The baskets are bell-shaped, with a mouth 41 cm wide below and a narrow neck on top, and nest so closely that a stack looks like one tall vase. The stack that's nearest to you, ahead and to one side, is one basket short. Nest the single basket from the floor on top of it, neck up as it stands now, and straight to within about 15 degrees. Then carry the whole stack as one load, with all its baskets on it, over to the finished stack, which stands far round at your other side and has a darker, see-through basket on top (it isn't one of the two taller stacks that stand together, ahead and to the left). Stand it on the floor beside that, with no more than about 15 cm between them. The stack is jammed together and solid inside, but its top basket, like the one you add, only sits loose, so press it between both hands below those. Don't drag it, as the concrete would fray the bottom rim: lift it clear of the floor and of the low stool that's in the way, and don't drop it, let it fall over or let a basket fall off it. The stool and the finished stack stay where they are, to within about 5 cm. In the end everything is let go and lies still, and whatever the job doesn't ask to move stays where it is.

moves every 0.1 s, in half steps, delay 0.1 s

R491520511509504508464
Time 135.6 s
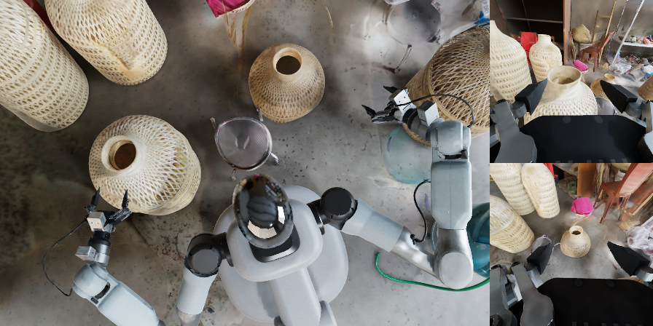C580 R585815356447557562576500565092e625788220 L371815284508527596600498492093e424831152

R485540521517508515465
R475556522516510519473
R471558525518510520491
R470560524519510518500
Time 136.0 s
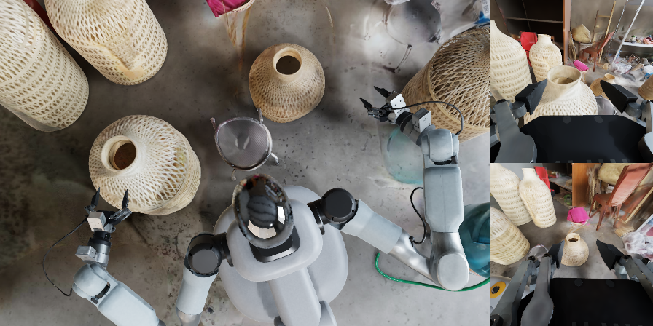C580 R582822362446543572580500560058e625795217 L371815284508527596600498492093e424831152

R471560525516510516500
R470558526513510517500
R469558528514510515500
R468558530512508514500
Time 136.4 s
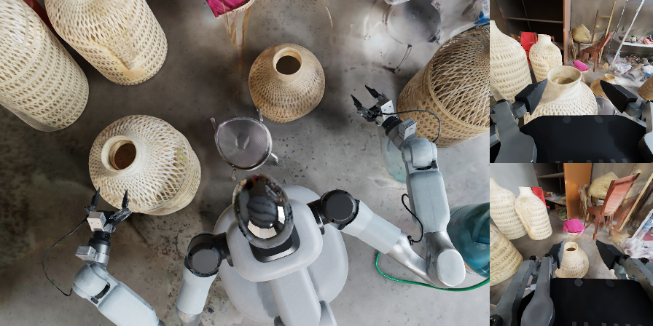C580 R578834368449527581585502553057e625804217 L371815284508527596600498492093e424831152

R468556530509508512500
R472556532507508511500
R472556532507508511500
R475556534507508509500
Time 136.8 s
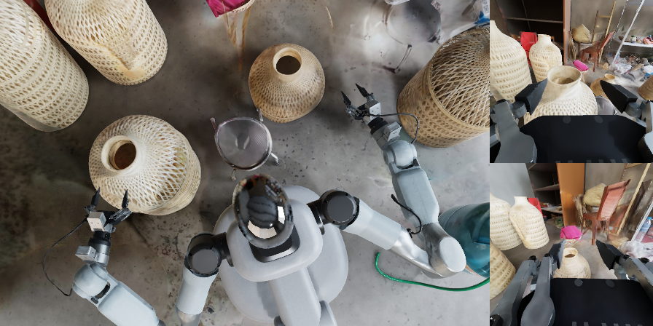C580 R572845375453516587588505547057e628811224 L371815284508527596600498492093e424831152

R475556534505506508500
R476556537502506508500
R475558538502506508500
R475556538501506505500
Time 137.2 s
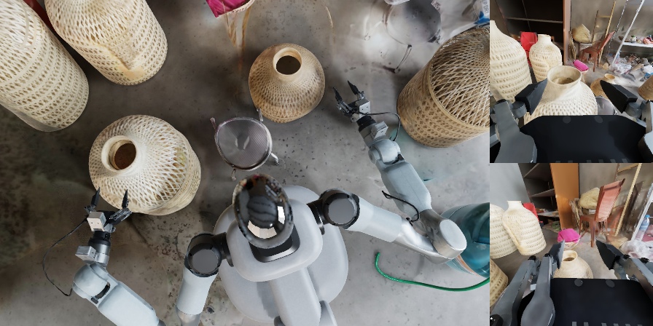C580 R567855382457510590590509543057e632816236 L371815284508527596600498492093e424831152

R476556537500506504500
R475552538498506503500
R475554538496506502500
R474552540497504501500
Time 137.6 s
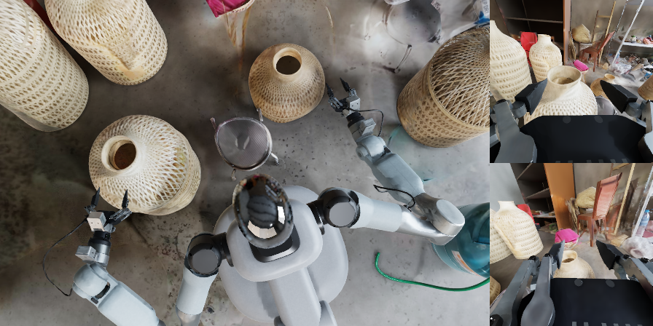C580 R562866390461509592592512538057e635821251 L371815284508527596600498492093e424831152

R475554541496504500500e504506586
R477552542493504500500e500508582
R475550541491504499500
R477550542491504499500
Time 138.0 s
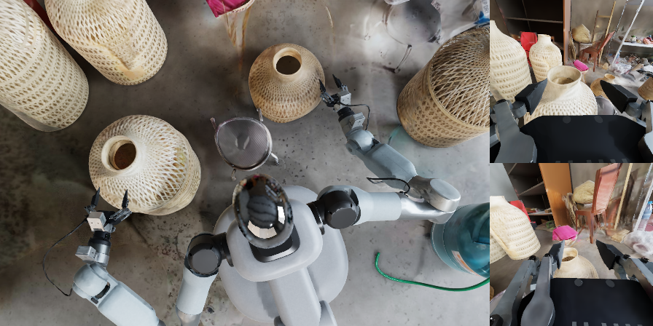C580 R557877398464512592593514534057e635824267 L371815284508527596600498492093e424831152

R476550544491502499500
R478548545489504498500
R478546545488504497500
R475544546487502499500
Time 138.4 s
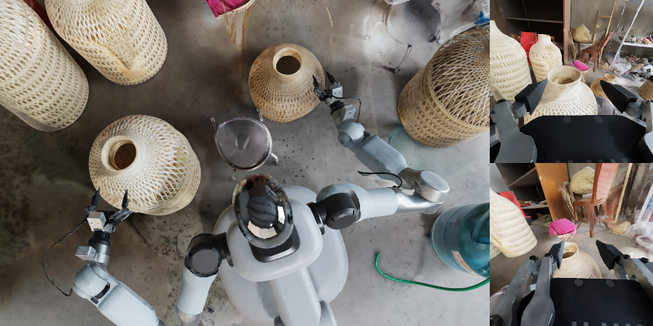C580 R552887407466520592594515531057e631834274 L371815284508527596600498492093e424831152

R479546546487504499500e465564523
R478546545486502496500e463560527
R477546547484502495500
R477542549482502494500
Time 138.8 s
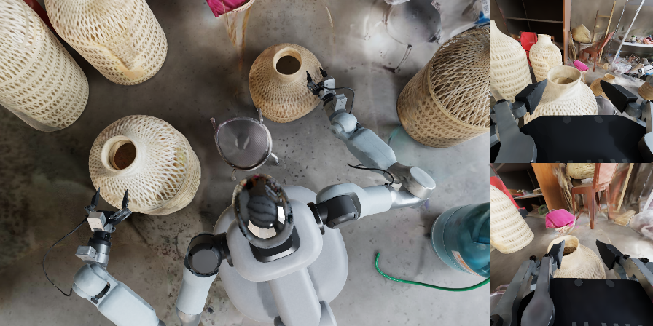C580 R547897416468531589594516529057e624846280 L371815284508527596600498492093e424831152

R478542548482500494500
R481538544482500494500
R485534537484500495500
R486526531489500496500
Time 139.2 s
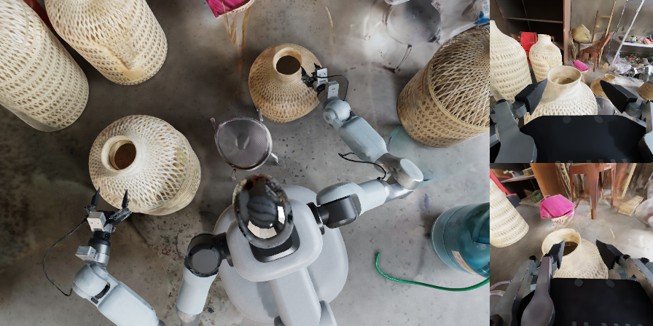C580 R542906424469544584595515527057e617852288 L371815284508527596600498492093e424831152

R492516516492500498500
R492514514492500498500
R494516515492500498500
R494514515494500499500
